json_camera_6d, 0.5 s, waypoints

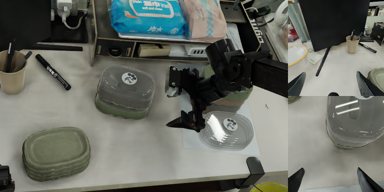R 68 33 918, -72 39 58, 7 -78 62, 87. L -324 109 647, -31 -70 64, 93 -8 37, 88. Camera 772, 21 -61 -76
{"right": {"position": [0.068, 0.033, 0.918], "rotation": [-0.693, -0.486, -0.532, 0.071, -0.781, 0.621], "gripper": 0.087}, "left": {"position": [-0.324, 0.109, 0.647], "rotation": [0.212, -0.708, -0.673, 0.925, -0.077, 0.372], "gripper": 0.088}}

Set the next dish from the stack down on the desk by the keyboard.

{"right": {"position": [0.050, 0.010, 0.946], "rotation": [-0.675, -0.527, -0.517, 0.118, -0.768, 0.629], "gripper": 0.088}, "left": {"position": [-0.324, 0.109, 0.647], "rotation": [0.212, -0.708, -0.674, 0.925, -0.076, 0.371], "gripper": 0.088}}
